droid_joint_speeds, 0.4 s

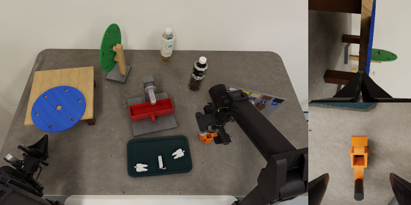R joints 12 99 78 -67 0 -88, 314 -243 103, -1 0 -100, 98 17 0, 79. L joints 56 105 8 89 67 -86, 277 416 107, 97 -21 -9, 11 6 99, 0. Camera 1 3 873, 50 -1 -87, 0 -100 1

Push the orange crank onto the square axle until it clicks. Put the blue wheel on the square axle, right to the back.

[0.00, 0.00, 0.00, 0.00, 0.00, 0.00, 0.14, 0.00, -0.06, 0.01, -0.12, 0.01, 0.05, 1.00]
